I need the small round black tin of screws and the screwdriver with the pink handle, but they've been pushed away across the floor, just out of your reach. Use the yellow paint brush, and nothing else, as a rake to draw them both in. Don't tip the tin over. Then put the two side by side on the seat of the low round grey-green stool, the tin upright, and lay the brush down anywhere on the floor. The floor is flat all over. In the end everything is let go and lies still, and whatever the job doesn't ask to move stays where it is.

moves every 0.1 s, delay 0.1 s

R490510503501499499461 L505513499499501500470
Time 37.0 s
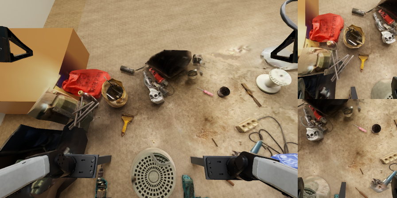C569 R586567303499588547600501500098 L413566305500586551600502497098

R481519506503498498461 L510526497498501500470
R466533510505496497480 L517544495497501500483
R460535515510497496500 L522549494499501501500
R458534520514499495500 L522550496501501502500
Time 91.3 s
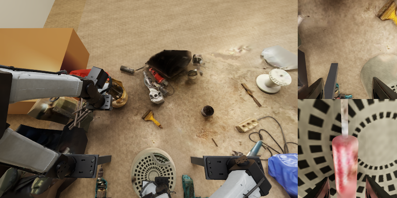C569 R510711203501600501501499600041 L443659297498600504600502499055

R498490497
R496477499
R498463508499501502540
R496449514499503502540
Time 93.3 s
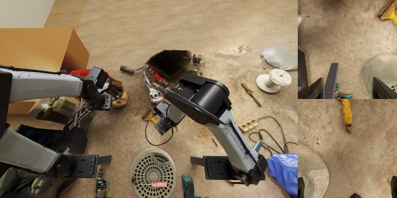C569 R520701287493599508579501562097 L443659297498600504600502499055

R555513529496518496500
R561515523496518497500
R566517518497518498500
R567517519498519499500
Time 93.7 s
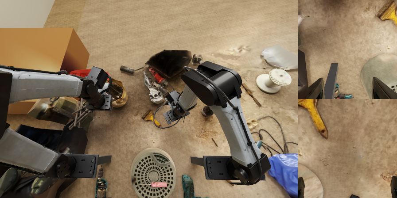C569 R537705299497600506591500541097 L443659297498600504600502499055

R566517521501518500500
R564516525503518500500
R564516527504517500500
R564516528504517500500
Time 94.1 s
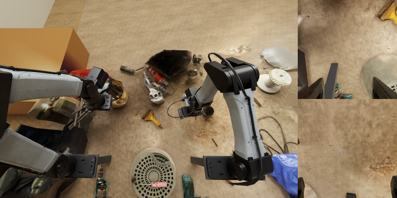C569 R560711304499600504599500517097 L443659297498600504600502499055

R565516526503517500500
R566516524502517500500
R566516521502517500500
R566517516500518500500
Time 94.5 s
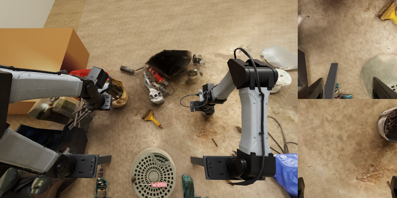C569 R582717315501600509600500493097 L443659297498600504600502499055

R565518510497518501500
R564518508496518501500
R552526503495515502500
R541535498495513502500
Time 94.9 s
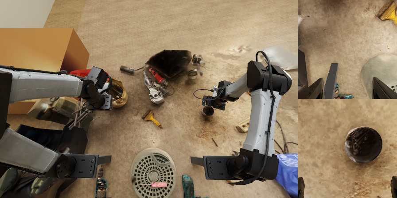C569 R605722324505599513596500471097 L443659297498600504600502499055

R520543490494508503500
R505546483493504503500
R498535482493502503500
R498524487495501502500
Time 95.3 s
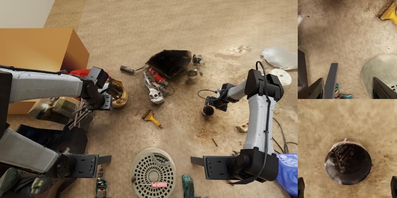C569 R613736325505599512593500464097 L443659297498600504600502499055

R501510493497501502500
R503502497
R502500497
R501500494498501501500
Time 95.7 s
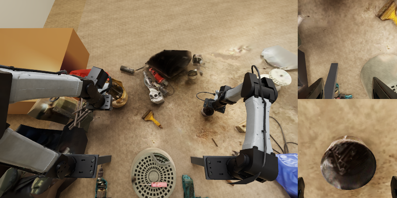C569 R613740324504599510593500464097 L443659297498600504600502499055

R501500494498501501500
R501500494498501501500
R501500494498501501500
R501500495
R501500496
hold
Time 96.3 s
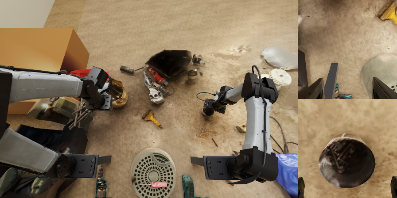C569 R613740323504600509593500463097 L443659297498600504600502499055

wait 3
R499506499
R498513497499500501500
R497526496
R496536494498500501500
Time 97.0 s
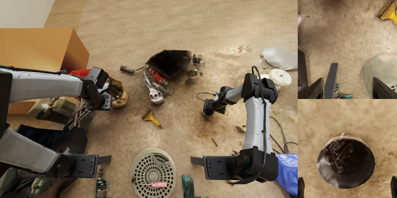C569 R613742323504600508593500463097 L443659297498600504600502499055

R496536493
R496532493
R498524497
R500520502
